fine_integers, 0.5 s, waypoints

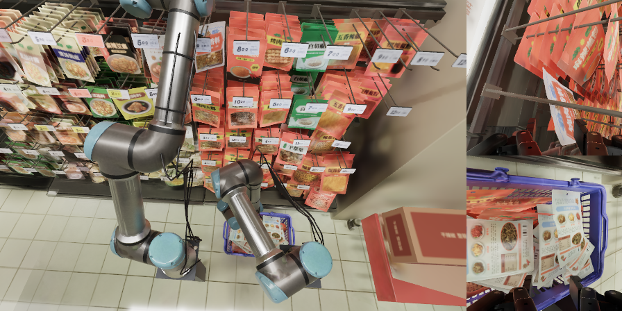R 274 -69 404, -18 -55 -82, -9 -82 57, 48. L 717 211 1520, 51 -27 -82, -86 -20 -47, 48. Camera -129 43 1941, 53 1 -85, 5 -100 2
27409,-6883,40369,25356,-1794,-1939,4785,71747,21100,152008,-21599,18869,-8873,4804

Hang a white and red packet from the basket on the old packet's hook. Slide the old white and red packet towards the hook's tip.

25363,-10732,30403,20921,-1578,-1020,2026,72447,20824,148876,-21646,18793,-8855,2240
